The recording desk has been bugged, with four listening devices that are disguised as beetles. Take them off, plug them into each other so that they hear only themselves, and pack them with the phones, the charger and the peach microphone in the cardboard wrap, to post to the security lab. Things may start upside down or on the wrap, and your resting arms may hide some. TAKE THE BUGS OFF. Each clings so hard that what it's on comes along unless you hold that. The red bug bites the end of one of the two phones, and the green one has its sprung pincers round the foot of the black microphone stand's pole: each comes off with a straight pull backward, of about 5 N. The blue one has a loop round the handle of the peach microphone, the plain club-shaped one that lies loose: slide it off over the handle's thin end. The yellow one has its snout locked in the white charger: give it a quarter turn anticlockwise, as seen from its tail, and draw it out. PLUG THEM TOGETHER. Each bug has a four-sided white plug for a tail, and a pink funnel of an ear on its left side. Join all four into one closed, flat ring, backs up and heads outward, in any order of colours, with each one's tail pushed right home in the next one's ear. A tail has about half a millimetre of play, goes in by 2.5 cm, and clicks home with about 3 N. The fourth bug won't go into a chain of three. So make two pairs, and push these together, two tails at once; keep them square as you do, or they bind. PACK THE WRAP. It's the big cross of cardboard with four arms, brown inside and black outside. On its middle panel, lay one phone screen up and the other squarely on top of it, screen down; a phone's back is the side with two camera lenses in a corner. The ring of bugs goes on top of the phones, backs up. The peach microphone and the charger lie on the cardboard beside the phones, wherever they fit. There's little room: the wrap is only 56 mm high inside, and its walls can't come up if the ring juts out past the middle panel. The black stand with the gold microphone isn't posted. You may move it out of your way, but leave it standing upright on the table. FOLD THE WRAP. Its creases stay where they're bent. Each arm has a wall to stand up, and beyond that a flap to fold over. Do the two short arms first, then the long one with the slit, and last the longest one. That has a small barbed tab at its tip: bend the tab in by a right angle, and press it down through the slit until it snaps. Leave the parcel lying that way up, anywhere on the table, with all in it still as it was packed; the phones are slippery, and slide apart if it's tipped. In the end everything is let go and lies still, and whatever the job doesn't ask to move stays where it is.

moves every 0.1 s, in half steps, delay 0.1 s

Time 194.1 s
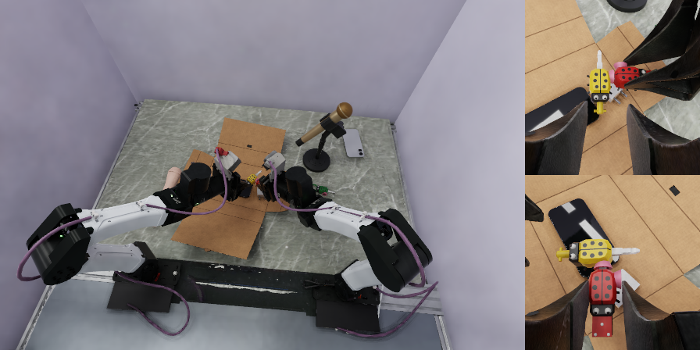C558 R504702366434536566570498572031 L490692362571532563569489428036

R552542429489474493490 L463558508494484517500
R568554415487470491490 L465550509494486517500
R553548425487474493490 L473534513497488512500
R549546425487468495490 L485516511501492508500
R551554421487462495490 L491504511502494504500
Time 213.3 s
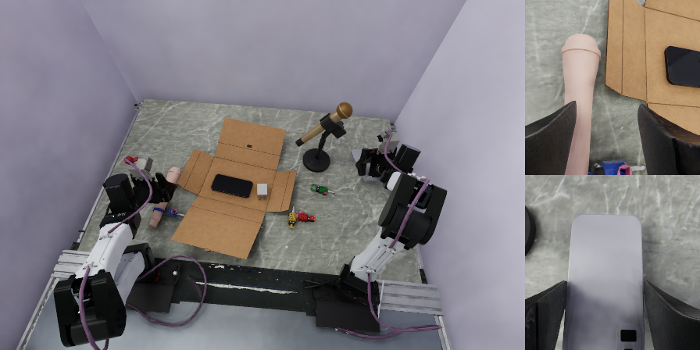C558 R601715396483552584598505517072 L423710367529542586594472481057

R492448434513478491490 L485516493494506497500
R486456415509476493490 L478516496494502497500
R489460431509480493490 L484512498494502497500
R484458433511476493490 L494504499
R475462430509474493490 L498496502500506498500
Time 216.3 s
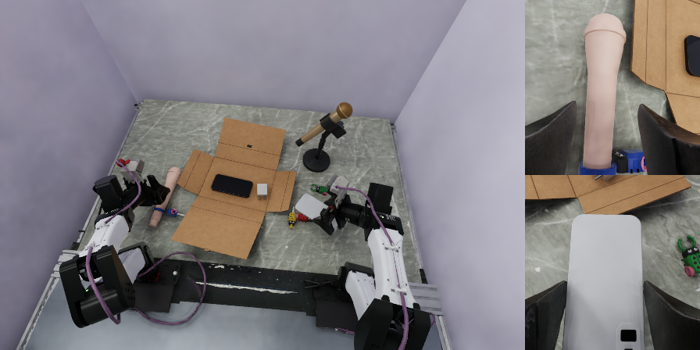C558 R547702341429550549557501582072 L418715366530546583593468484057

R439502516504492502490
R445498531506496501490
R442500542506498501490
R424506545506492499490
R437502536508494499490
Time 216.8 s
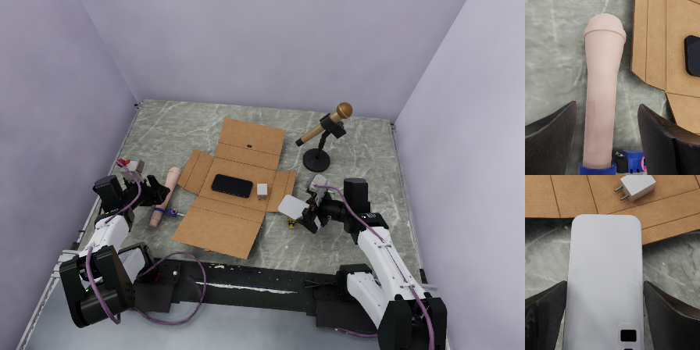C558 R533705341424551540548503588072 L418715366530546583593468484057

R440498546510498501490
R437488556514498503490
R422486566516494504490
R433480557516494504490
R432468569521496506490
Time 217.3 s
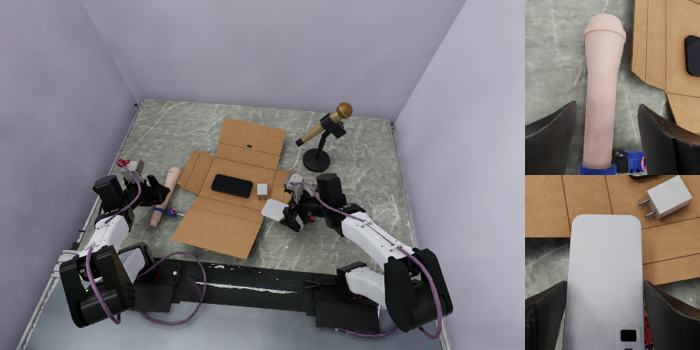C558 R521713343422556529541509591072 L418715366530546583593468484057

R427458577525496508490
R411464583523494508490
R426468569521494508490
R428472567519494508490
R426470571519494508490
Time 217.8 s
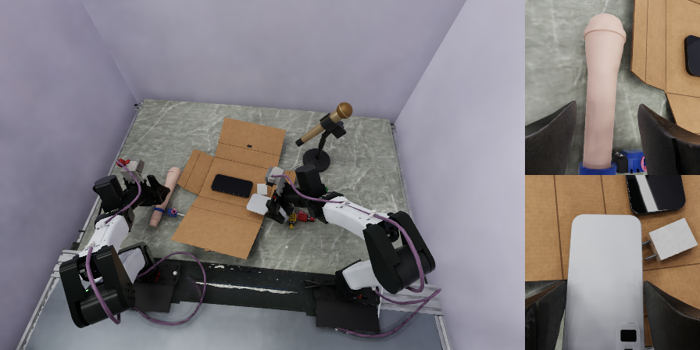C558 R508715350421556525535508593072 L418715366530546583593468484057

R411472581519492508490
R426470567519494508490
R428472565519494508490
R426472567517496508490
R411476579517494508490
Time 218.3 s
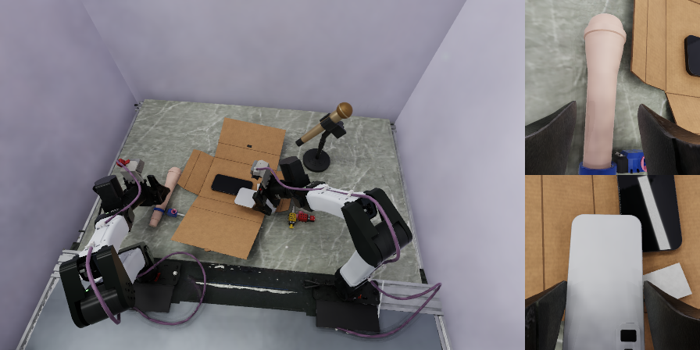C558 R497717358420556521530507595072 L418715366530546583593468484057

R426474567517494508490
R430478563515494509490
R434476562515494509490
R426474565515494509490
R437476554513494509490
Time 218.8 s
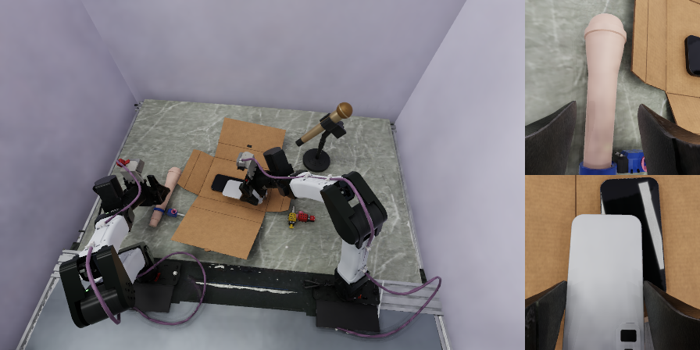C558 R486719368419555519526506596072 L417715366530546583593468484057

R448478541513494507490
R455476536511496507490
R457476536511496507490
R463474530511496505490
R472480523509496505490
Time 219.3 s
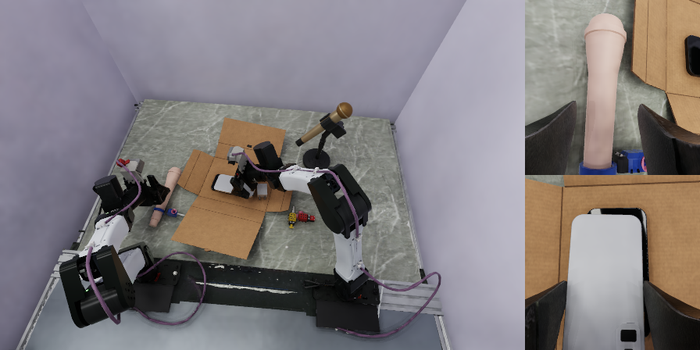C558 R478720373418554518524505597072 L417715366530546583593468484057

R480486518509496505490
R481490516509498505490
R483494516509498505490
R481492516511498507490
R481486516511498507490
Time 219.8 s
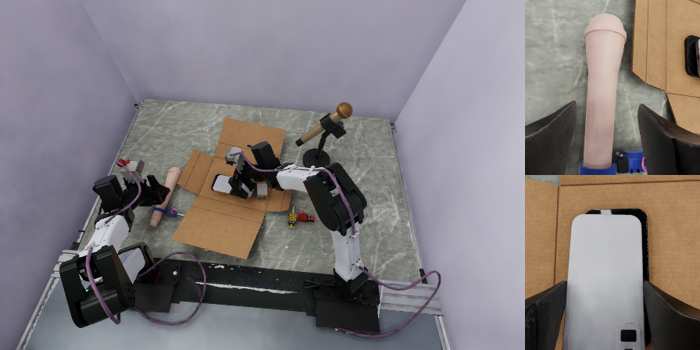C558 R477723374418555517524506597072 L417715366530546583593468484057

R483486516511498507490
R485484513509498505490
R485484511509498505490
R485484511509498505490
R485484511509498505490
R487484511509498505490
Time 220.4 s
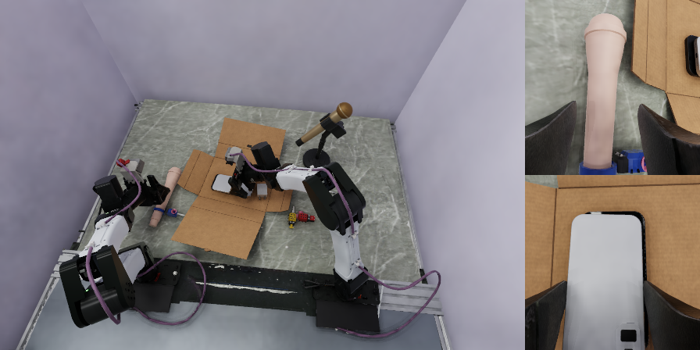C558 R477723375417554518524505597072 L417715366530546583593468484057

R489484511508498503490
R491484509506498503490
R493484509506498503490
R495488507
R498494504
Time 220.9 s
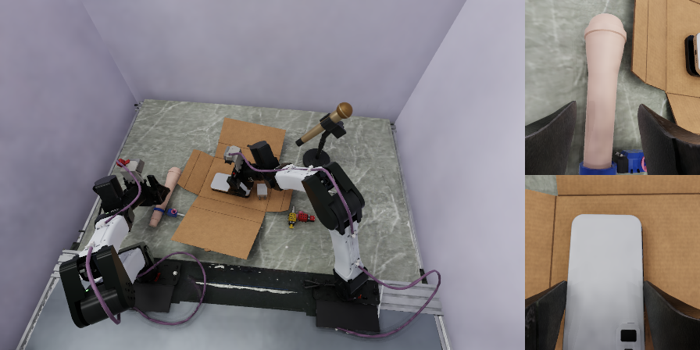C558 R475722376417552518523503597072 L417715366530546583593468484057

R500496502
hold
hold
R500504502 L505514514502504502500
R500510504 L508528523506508501500
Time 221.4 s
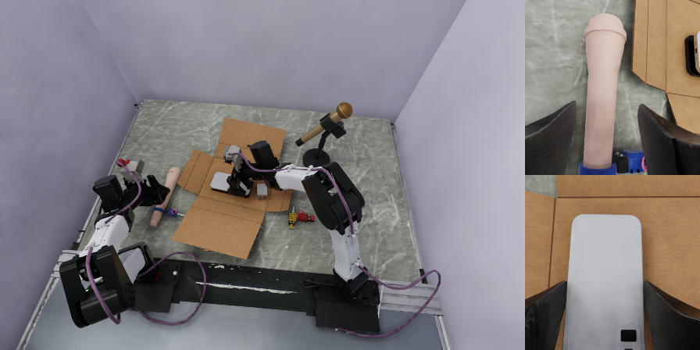C558 R475721376416552519523502597072 L417715366530546583593468484057

R498510502 L508528523506508501500
R498514500 L510530523506506501500
R500512498 L512516525510504503500
R500510500 L511504531514504505500
R502508500 L508510525510500503500
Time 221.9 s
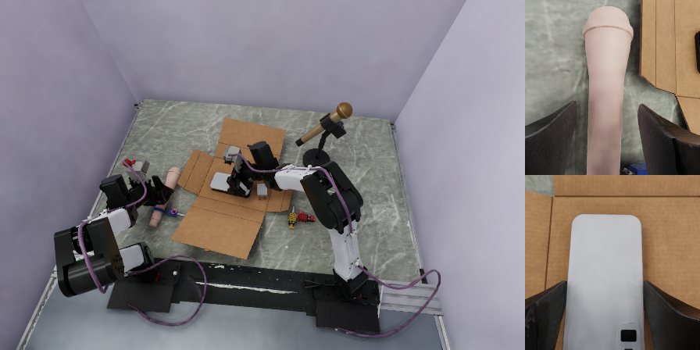C558 R475722376416551519523501597072 L419722369534548581592467481057

R502508498 L504508522508498501500
R502508498 L504506518508498501500
R502508496 L503506516506498501500
R502508496 L505508514
R502508496 L507510513
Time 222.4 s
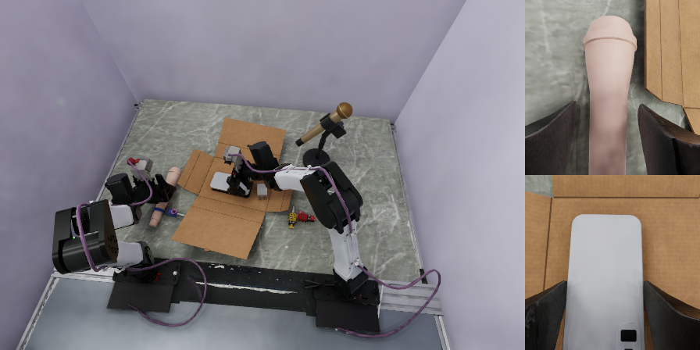C558 R475723377416551519523501597072 L420724373533546582593468481057

R502506496 L505508510
R502504496 L505504506
R502502496
R502502496
R502502496 L504502498
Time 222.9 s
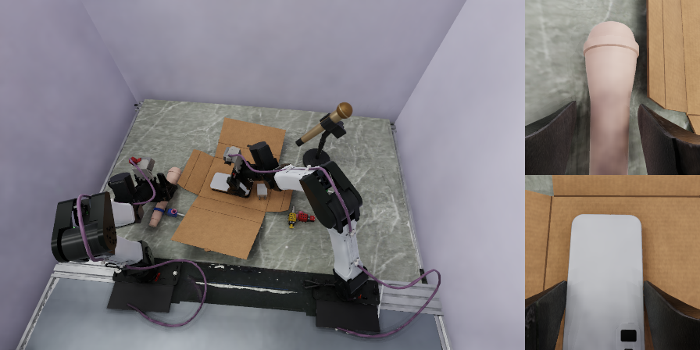C558 R475723377416551518522501597072 L420725375533545583593469481057

L504504496
L504504496
L502502498
hold
hold
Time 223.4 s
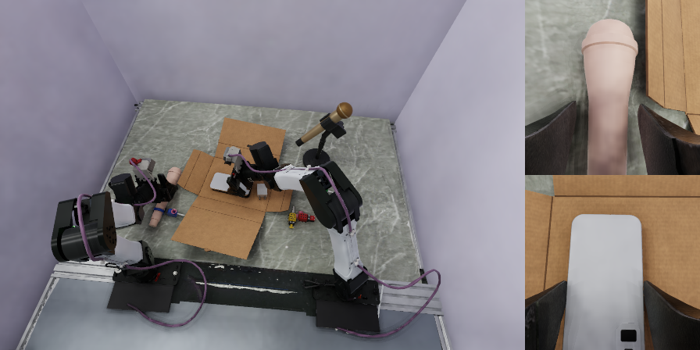C558 R474723376416551518522501598072 L421725374533545583593469481057

hold
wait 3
R502502498500500500516 L500500500500500500460
R500502498500500500516 L500500500500500500460
R500500500500500500515 L500500500500500500460
L500500500500500500466
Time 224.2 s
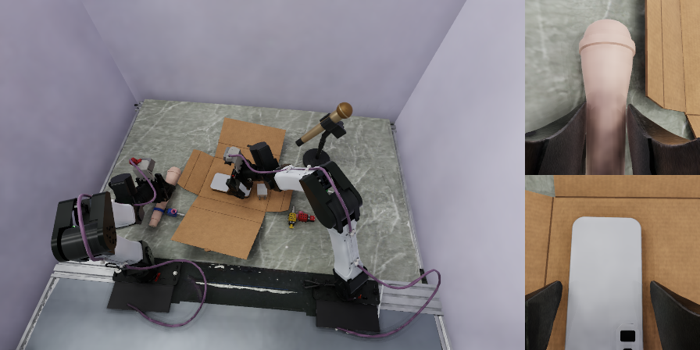C558 R474723377415550518522501598086 L421725374533545583593468481035

R504506498 L500500500500500500466
R504506498 L500500500500500500466
R504506498
R506502497 L500480500
R508498497 L500462500
R512488495 L502442500
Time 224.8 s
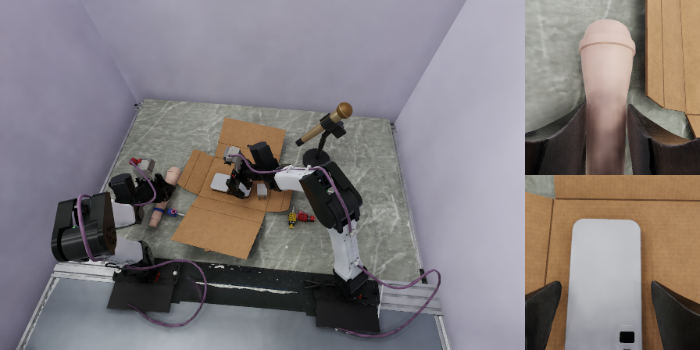C558 R474723377415550518522501598087 L421725374532546583593468481035

R514478495 L503422506502502500490
R518458494 L515418511502508496490
R524438496 L529424505497514492490
R526432496 L552430497491522487490
R526438498 L569428489488528481490
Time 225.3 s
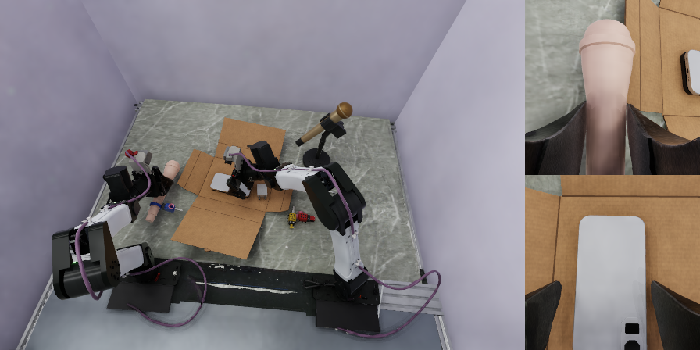C558 R475720375416551517521502598087 L422714374534545582593468479035

R526454498 L575422489490530479490
R533468487502500500500 L581420488492532477490
R540474476504498500500 L585422486490534477490
R543474470506496499500 L583426486490534477490
R551462463510492503500 L583430486492534475490
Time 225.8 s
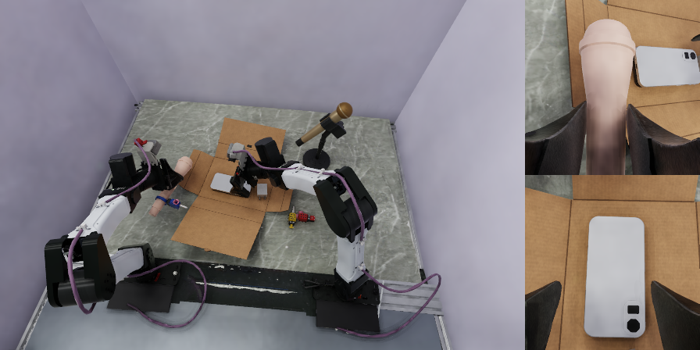C558 R479713372416551517521501598087 L435704373551547572585459467035

R558454454516490504500 L583436486492534475490
R565454446516488504500 L585444484490534475490
R565448442521484506500 L585446484490534475490
R561446442525482508500 L581444488492534475490
R562454438525480506500 L579444489494534474490
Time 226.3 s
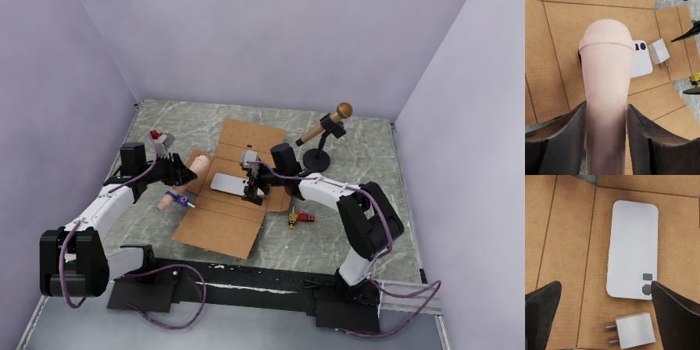C558 R489705362413547516515492599087 L449698371568546557573447457035

R550472451516484504500 L562450492496526478490
R547472449518482504500 L567448490496528476490
R549474445520480504500 L573446489496532474490
R551480439520478504500 L580444493498534474490
R547470439527474506500 L590442492497538470490
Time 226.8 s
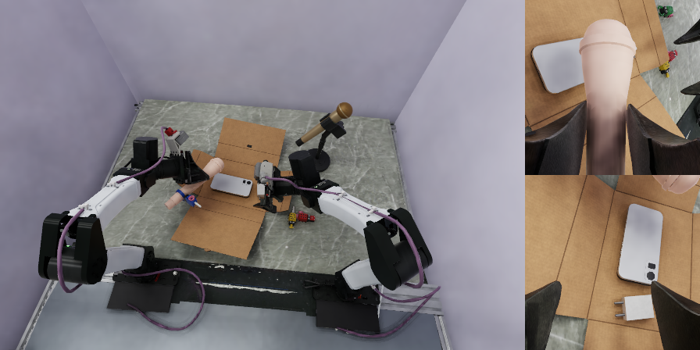C558 R499698353410540514505478597087 L460696368579544543561437452035

R539470442531470507500 L596442491497540468490
R532484451522476504500 L580444493499534470490
R526490453522474504500 L584452492499536468490
R522492456525472506500 L585456490499538468490
R519498462520476504500 L578458495501534470490
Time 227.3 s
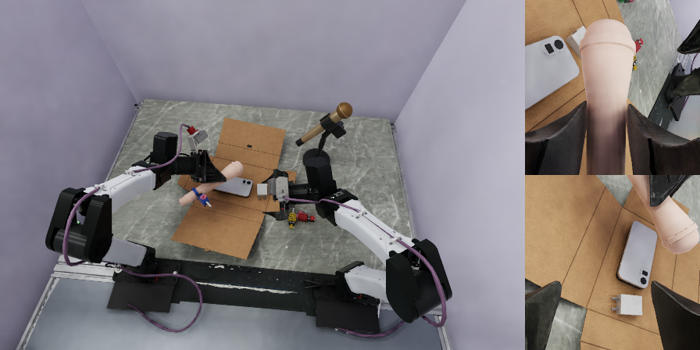C558 R504690344406533508493459591087 L475695366590536524543426448035

R517496462525474506500 L581466490501538470490
R512490461529470505500 L581470490501538468490
R503492466533466507466 L578476493501536468490
R495494470535464509466 L572482493501534470490
R475500488537462511475 L552474493504528474490
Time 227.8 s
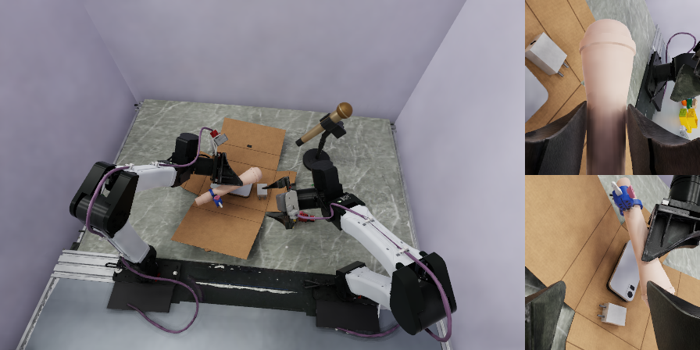C558 R506687339404528498481440578067 L489700364596526505525418448035

R458506502537462511500 L538464498508522477490
R440512522535466509500 L524456502510516481490
R431502533537470511500 L516454502510512483490
R433488538538474515500 L510460501509512487490
R455482530527482514500 L508464499507510489490
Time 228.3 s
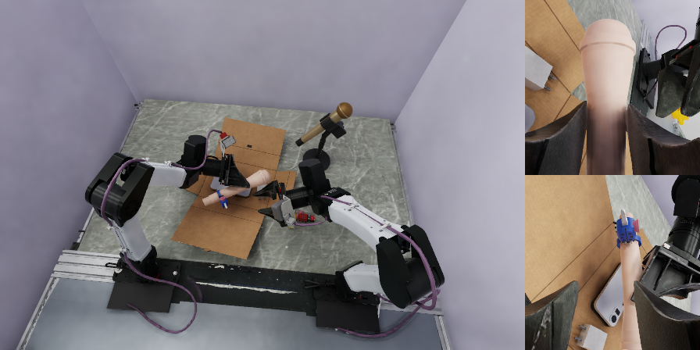C558 R498692340405527484469427561053 L494701364598519498515417447035

R462482528521486510500 L506470499505510491490
R464484523517488508500 L506470499505508491490
R462488522515488507500 L504474500505508493490
R469496517511490505500 L502484500504506496490
R475496510506494503500 L500492498
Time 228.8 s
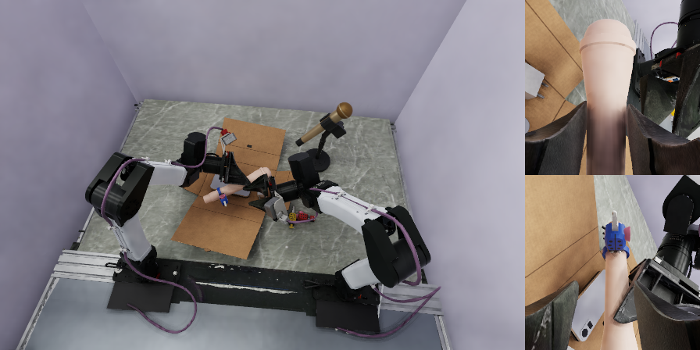C558 R492691345405525480469419550053 L495697364599515495510417444035

R474494506504494504500
R472492503502496504500
R472496505
R474498506
R481500508
